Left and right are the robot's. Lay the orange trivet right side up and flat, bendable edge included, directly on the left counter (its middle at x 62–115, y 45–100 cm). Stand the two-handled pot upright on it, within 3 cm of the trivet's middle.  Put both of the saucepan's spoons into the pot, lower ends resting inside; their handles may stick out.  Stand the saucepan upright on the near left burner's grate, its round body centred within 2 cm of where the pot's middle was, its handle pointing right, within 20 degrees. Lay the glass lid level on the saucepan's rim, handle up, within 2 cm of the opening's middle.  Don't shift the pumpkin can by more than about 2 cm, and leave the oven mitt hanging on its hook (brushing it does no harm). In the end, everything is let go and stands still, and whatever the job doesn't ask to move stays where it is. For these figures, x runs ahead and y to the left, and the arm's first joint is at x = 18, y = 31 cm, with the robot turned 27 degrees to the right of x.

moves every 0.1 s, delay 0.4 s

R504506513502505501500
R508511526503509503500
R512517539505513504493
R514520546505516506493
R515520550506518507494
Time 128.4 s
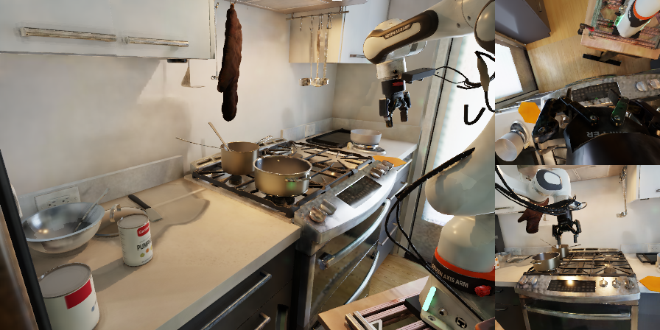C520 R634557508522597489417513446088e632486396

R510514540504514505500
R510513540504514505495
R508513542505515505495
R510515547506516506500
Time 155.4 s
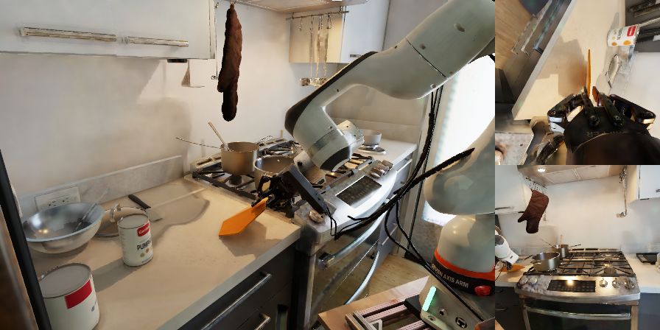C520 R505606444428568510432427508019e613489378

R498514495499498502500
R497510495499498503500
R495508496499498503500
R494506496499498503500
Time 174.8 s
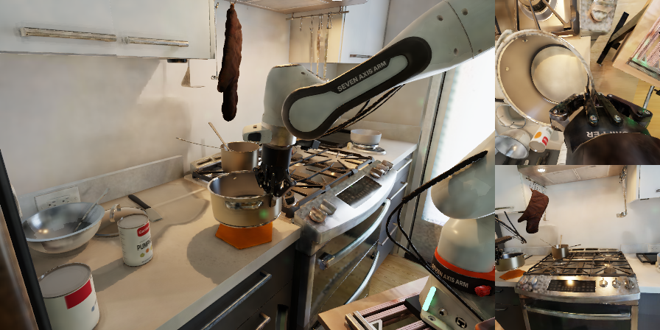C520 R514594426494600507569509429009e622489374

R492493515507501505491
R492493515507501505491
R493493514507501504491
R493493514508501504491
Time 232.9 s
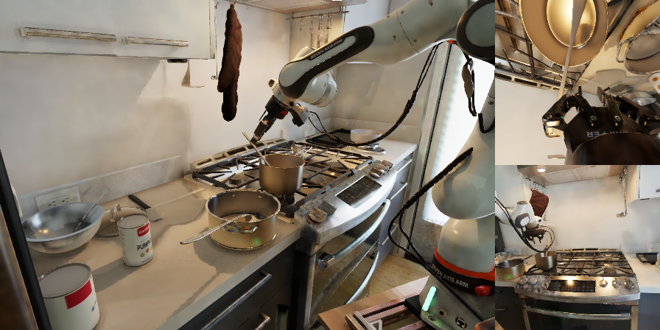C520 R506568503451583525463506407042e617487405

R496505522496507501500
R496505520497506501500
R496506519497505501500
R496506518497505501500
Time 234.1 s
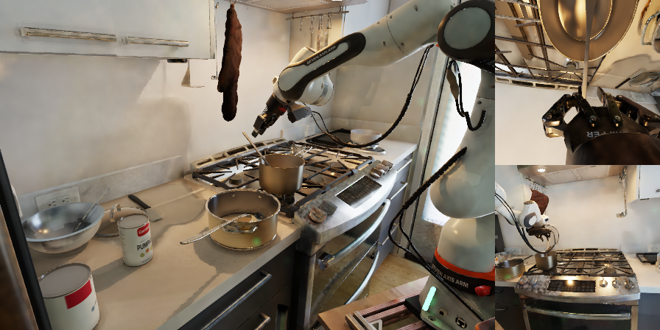C520 R508566519453582533445502416042e614488412

R495507507497501500500
R496508507
R496508507
R496508507
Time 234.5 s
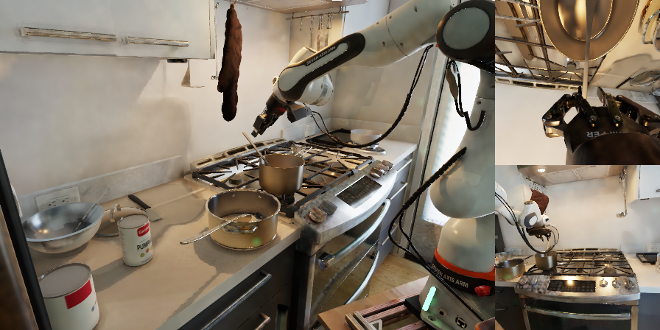C520 R507566519453582533444502417042e614488412

R496508507
R496508507
R496508506
R496506504
R496503501
R497501498
R498499497
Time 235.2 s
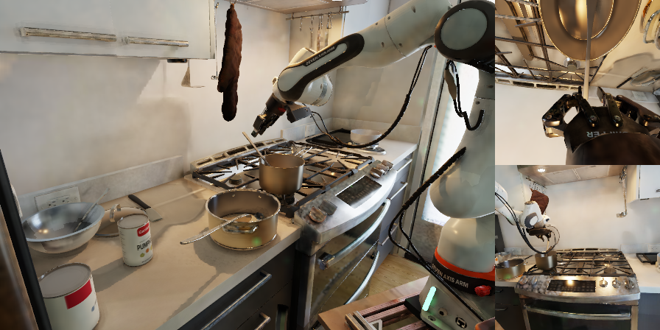C520 R507567520453582533444501417042e614488413

R500499496
R500500496
R501500496
R501500496
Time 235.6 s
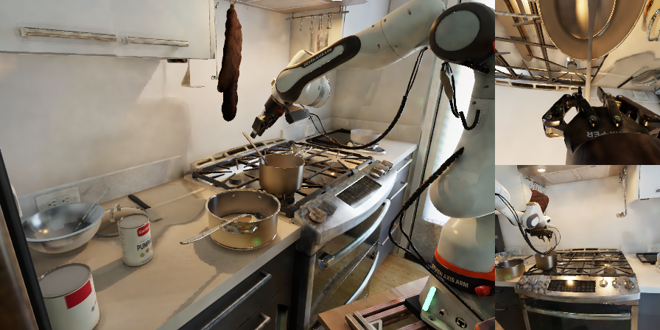C520 R506568522452582532444500417042e613489415

R501500496
R501500496
R501500496
R501500497
R501499498
R501499498
hold
R497506501
R493512504500501499500
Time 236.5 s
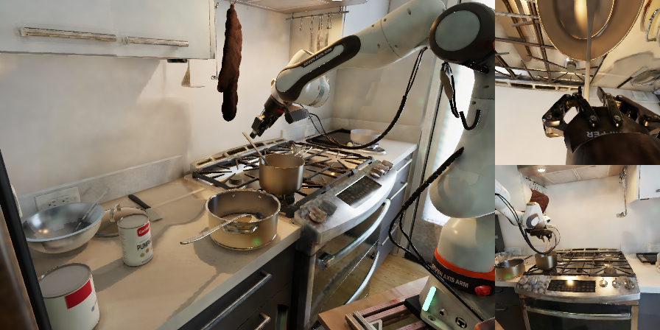C520 R506569521453582531444499417042e613489415

R488522509
R482529513
R480530515501501501494
R479528515501501502494
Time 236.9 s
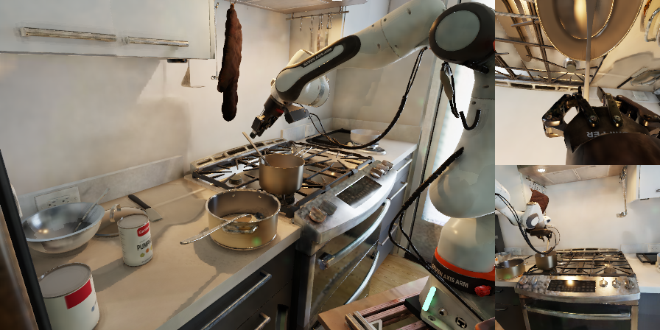C520 R506569521453582531444499417042e613489416

R483518510501500502460
R486509506501500502464
R489501503502500502467
R492498501502500502477
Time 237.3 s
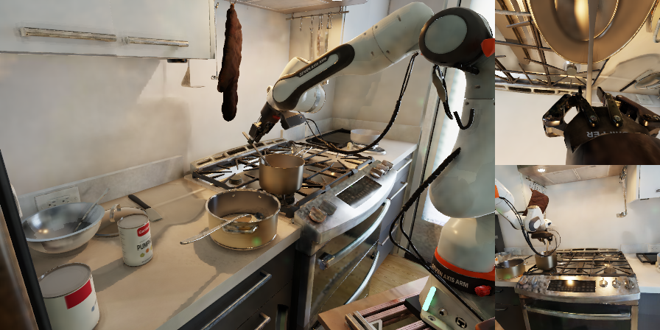C520 R504576523455584531443500418038e611491421

R493498500502500502485
R493498499502500502485
R494498500502500502485
R494498499
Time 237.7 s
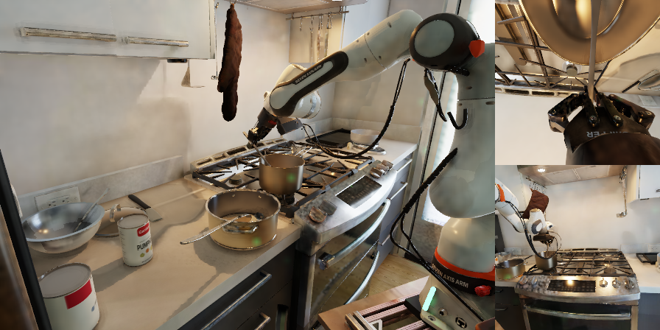C520 R502580526455584531443499418016e609493425

R494498499
R494499499
R494499499
R494499499
R494499499
R494499499
R495500499
R497501499
R499503499
R498495501
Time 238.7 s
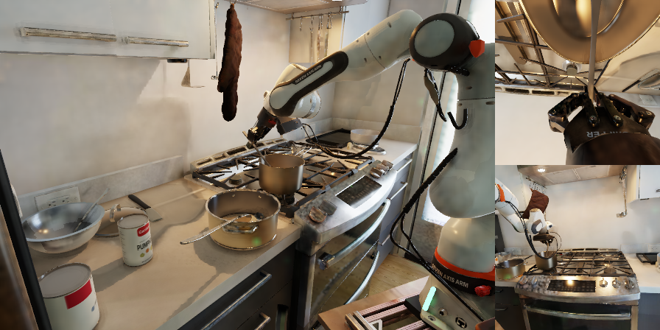C520 R501580526454583532443500418015e609493425

R497488503
R496476505
R494466507
R497453507
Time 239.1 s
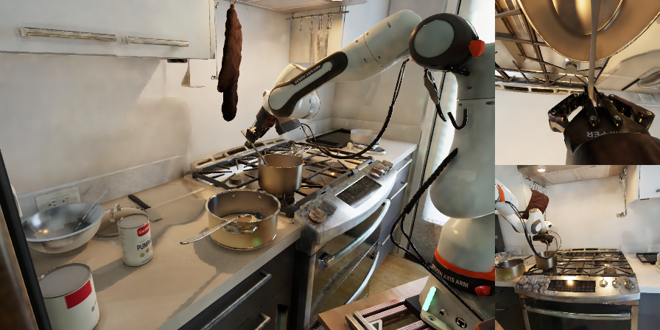C520 R499579526453582533443500418015e608493425

R500443506
R503436504499500497490
R506431501499500497490
R507439499499500497490
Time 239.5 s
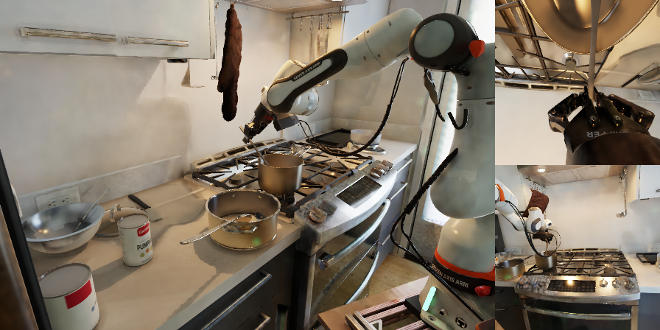C520 R497574527452581533443500418015e608493425

R508449498498500497490
R508469498498500497490
R507484498498500497490
R507494498499500497490
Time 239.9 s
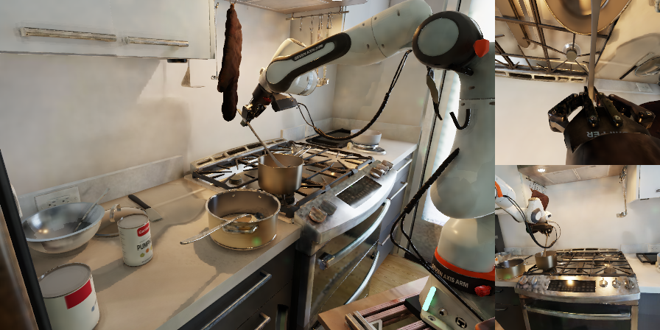C520 R495556529452581533443499418015e609492423

R507498498499499497490
R507498498499499497490
R507498499499499497490
R507498499499499497490
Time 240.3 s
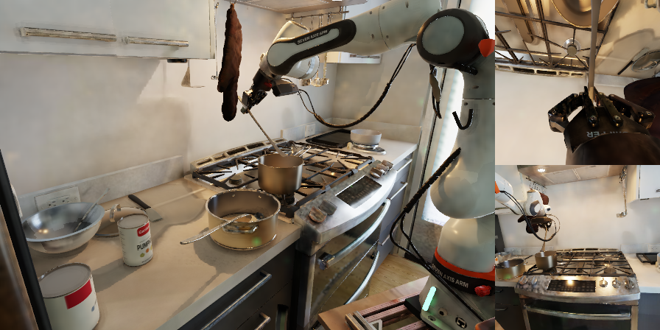C520 R496547529452581533442499418015e610491421

R507498499
R507498499
R507498499
R506497499
R504497499
R503497499
R502499499
R502499499
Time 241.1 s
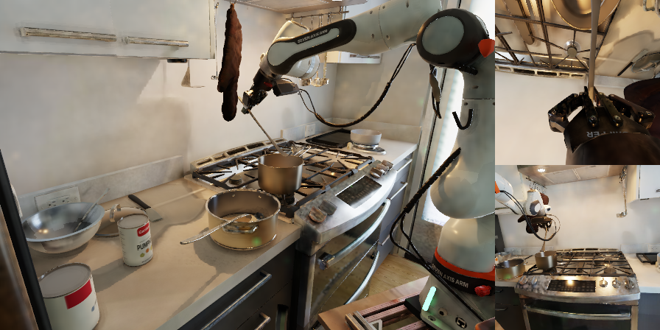C520 R496547528453582532443499418015e610491421

hold
hold
hold
hold
